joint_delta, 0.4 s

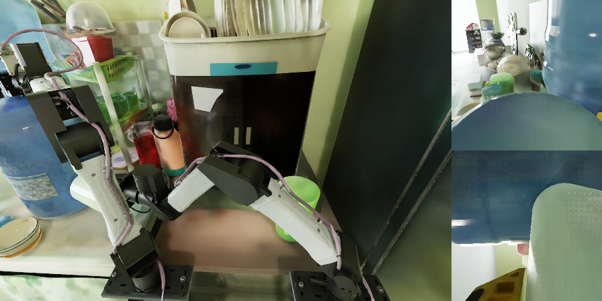R joints 72 142 93 49 2 91, 211 410 150, 33 94 1, -1 1 -100, 9. L joints 48 106 107 -1 -26 0, 324 697 441, 28 96 -1, 96 -28 0, 94. Camera -259 1 559, 85 8 -52, 7 -100 -3

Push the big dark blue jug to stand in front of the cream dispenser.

R494535555488509492491 L515534515506503500500
